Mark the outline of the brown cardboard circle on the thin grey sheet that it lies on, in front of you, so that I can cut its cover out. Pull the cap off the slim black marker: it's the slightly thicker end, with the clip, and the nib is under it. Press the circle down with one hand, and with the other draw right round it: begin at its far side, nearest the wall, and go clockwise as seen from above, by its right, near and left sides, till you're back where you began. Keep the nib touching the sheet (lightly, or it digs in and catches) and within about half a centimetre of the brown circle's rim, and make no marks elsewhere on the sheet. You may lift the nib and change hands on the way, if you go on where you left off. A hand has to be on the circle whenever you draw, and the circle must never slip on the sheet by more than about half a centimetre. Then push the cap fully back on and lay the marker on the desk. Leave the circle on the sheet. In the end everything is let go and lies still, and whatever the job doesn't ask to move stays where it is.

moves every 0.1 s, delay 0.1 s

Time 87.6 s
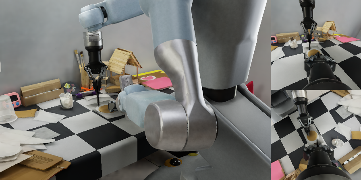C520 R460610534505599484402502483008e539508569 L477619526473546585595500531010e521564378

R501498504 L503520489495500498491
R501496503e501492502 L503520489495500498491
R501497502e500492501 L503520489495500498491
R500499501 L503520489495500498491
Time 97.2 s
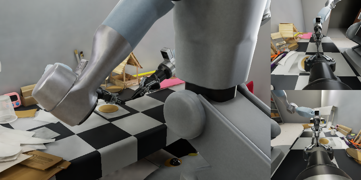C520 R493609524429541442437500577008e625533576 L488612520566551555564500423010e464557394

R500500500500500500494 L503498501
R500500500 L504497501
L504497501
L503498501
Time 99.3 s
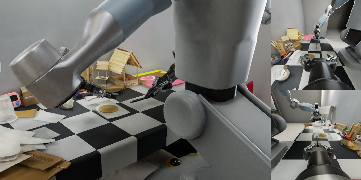C520 R507613536429540442436500577008e633529574 L475598509567550555564499423103e457543386

R502507501 L494498495
R502506500500499501494 L494498496e494488497
R502506500 L494498496e493487497
R502507501 L494498496
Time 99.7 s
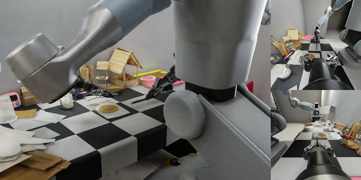C520 R508615537429539442436500577008e633530574 L473597507567550555564499423103e456540384

R502506500 L495498497
R501505499 L497499498
R501503499 L498500499
hold
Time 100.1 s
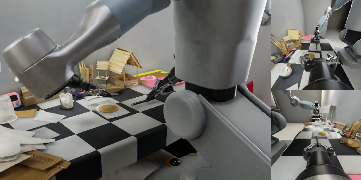C520 R508617537429539442436500577008e632531574 L472597506567550555564499423103e455538384

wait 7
R500502500
R500504500
R500504500
R500504500
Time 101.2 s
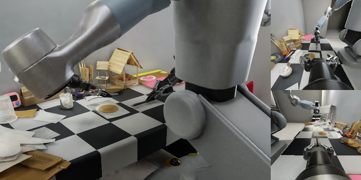C520 R508618537429539441436500577008e632531574 L471597506567550555564499423103e455538384

R500504500
R501504500
R501503500
R500503500
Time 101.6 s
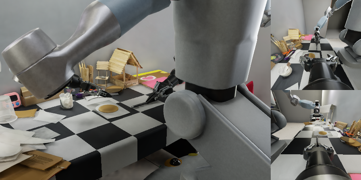C520 R509619537429539441436500577008e631532574 L471597506567550555564499423103e455538384

R499504500
R500504500
R500500500
hold
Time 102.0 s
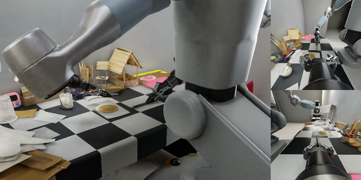C520 R508619537429539441436499577008e631532573 L471597506567550555564499423103e455538384

hold
hold
hold
R500499500
R500499500500500501522
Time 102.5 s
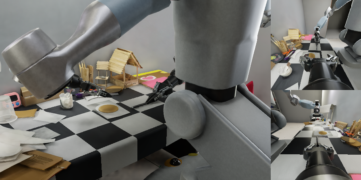C520 R508619537429539441436500577008e631532573 L471597506567550555564499423103e455538384

R500499500500500501522
R500500501500500500518
R499500501500500500506
hold
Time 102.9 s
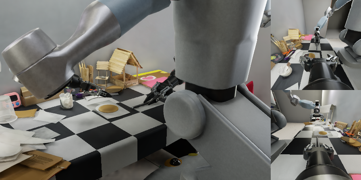C520 R508619537429539441436499577028e632532573 L471597506567550555564499423103e455538384

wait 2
R503489503
R506479506
R513469513500500500540
R518464515500500501540
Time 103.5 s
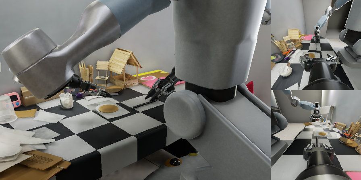C520 R511614539429539441436500577034e634528573 L471597506567550555564499423103e455538384

R522466520501500501540
R524467520500500500540
R520474517500500500535
R515482513500500501522e515490493
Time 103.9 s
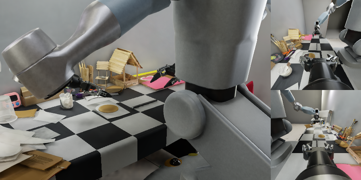C520 R520601546429539441436500577088e643519572 L471597506567550555564499423103e455538384

R507491505500500501509e508498495
R502497502
hold
hold
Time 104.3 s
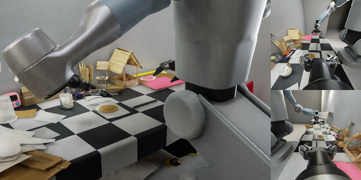C520 R523598549429538441436499577103e646517570 L471597506567550555564499423103e455538384

hold
hold
hold
hold
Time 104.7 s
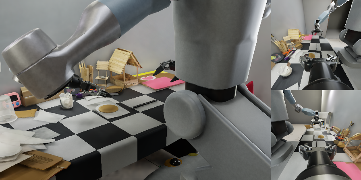C520 R523598549429538441436499577103e646517570 L471597506567550555564499423103e455538384

hold
hold
hold
hold
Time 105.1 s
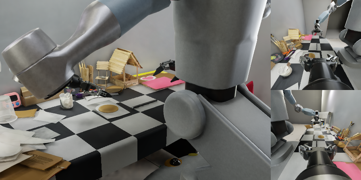C520 R523598549429539441436499577103e646517570 L471597506567550555564499423103e455538384

hold
hold
hold
